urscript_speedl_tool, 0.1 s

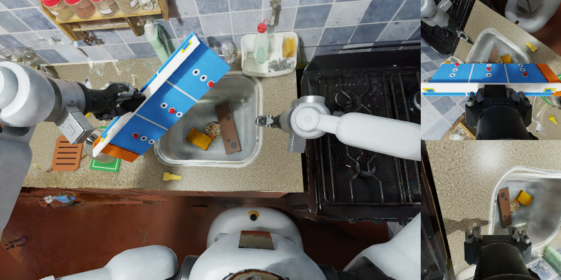R 61 899 311, -33 89 31, -94 -35 0, 69. L -285 574 270, 23 91 35, -77 39 -50, 56. Camera 1363, -15 95 27, 99 16 0

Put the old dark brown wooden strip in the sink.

speedl(in_tool([0.006, -0.047, -0.028, -0.02, -0.07, 0.14]), a=5) # right
rq_move(86) # right
speedl(in_tool([0.039, -0.027, 0.023, -0.01, 0.05, 0.15]), a=5) # left
rq_move(218) # left
